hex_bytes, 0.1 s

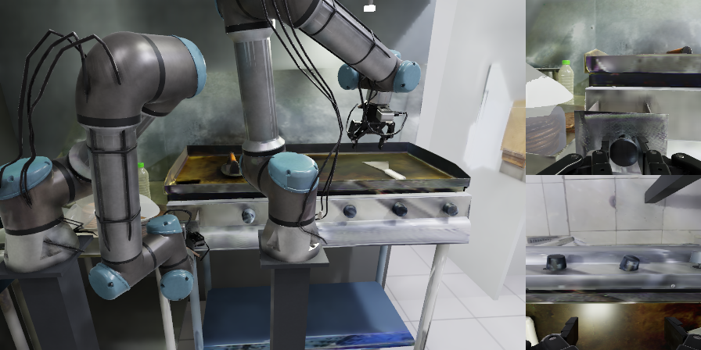R 363 292 1042, -1 97 22, -100 0 -6, 87. L -262 536 889, -19 13 97, 98 0 19, 31. Camera 465, 0 35 94, 100 0 0

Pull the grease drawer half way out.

8008008008008008000008068007F7800800800AB4
